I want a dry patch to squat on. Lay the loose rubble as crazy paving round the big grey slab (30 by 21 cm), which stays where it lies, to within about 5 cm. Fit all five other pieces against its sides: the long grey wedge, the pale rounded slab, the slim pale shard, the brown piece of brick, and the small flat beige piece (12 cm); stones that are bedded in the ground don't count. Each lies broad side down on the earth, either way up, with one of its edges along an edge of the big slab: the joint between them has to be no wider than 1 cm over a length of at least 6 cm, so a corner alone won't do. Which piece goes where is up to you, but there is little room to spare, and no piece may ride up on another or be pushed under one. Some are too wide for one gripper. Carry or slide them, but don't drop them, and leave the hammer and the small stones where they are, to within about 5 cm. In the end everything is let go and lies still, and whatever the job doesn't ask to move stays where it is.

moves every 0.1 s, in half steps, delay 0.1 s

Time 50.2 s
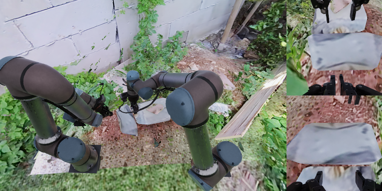C557 R478756387496598478465519592065 L437758381552585498522484404012

R491470649502502520478 L387406665499500523500
R490492663501502522474 L384414672498502527512
R492510670501502522479 L384422679497502528513
R491522674501500523474 L386432686496502530517
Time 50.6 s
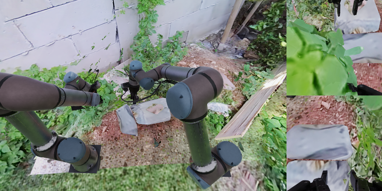C557 R476751404488597479464516592044 L424747400544590497524485404014

R492532676501500523478 L389442689496500532515
R492540676501500523475 L394454694496500537520
R492544676503502524479 L401462699496500539517
R491548674503502522477 L415480706495502547526
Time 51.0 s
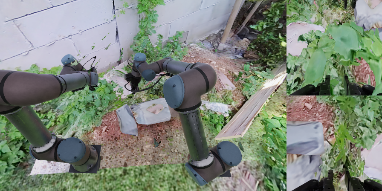C557 R475754425479596480463512592022 L411740423532595495525487404029

R491552674503502522481 L428496710494502551524
R492554672501502522485 L467524696493502559528
R492556672501500522489 L501550682492502563525
R493558668501500522495 L551582639493500565516
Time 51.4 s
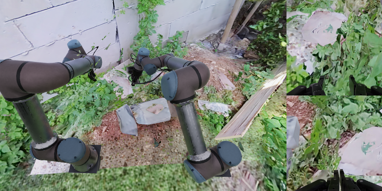C557 R473759443470594481463507593005 L402738445515599493527490404049

R492560664501500522500 L592608604493500565511
R493556647500500519500 L614618563494500557500
R495550629501500517500 L624618533496502549500
R496540600499500515500 L606598512496502537500
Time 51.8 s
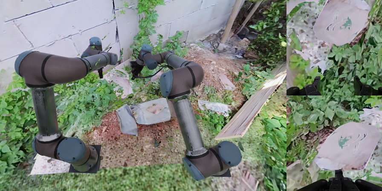C557 R471766466461590482463503593000 L410750462485598489529494404065

R499532573501500511500 L584578500498502527500
R499522546500500506500 L556552497499500516500
R502516526 L533532496499500510500
R502510513 L518518497
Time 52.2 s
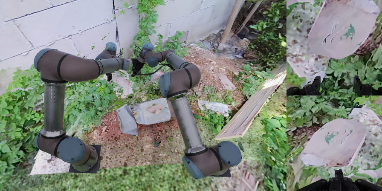C557 R471770476457588482463501593000 L421760462473596488529497404065

R503508505 L509508499
R503506503 L504504501
R504506501 L502502501
R502504501
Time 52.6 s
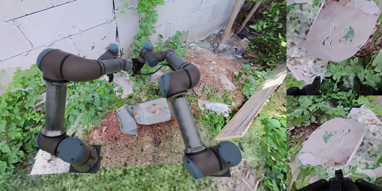C557 R471770477456588482463500593000 L423761462471595488529497404065

R503504499
R503504499
R503504499
R503504499
R503504499
R503504499
R503504499
R503504499
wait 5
R496516499 L498520499
R492534497501502498500 L494540498501500498500
R485568495 L489576496
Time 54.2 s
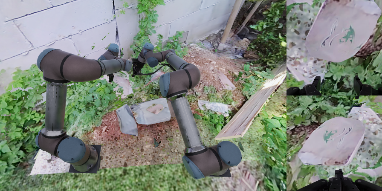C557 R471771477456588482463501593000 L423762462471595488529497404065

R478596491499502496500 L482606492501500496500
R474606489 L482614492
R473604491 L482614490
R473584491 L490594492
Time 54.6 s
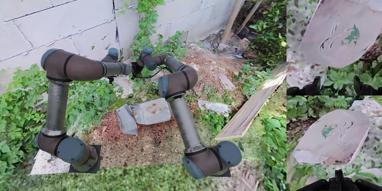C557 R470780476457589482463501593000 L421771462472595489529497404065

R473564491 L497574495
R475544492 L503554497
R477528492 L506538500
R481514494 L508524501
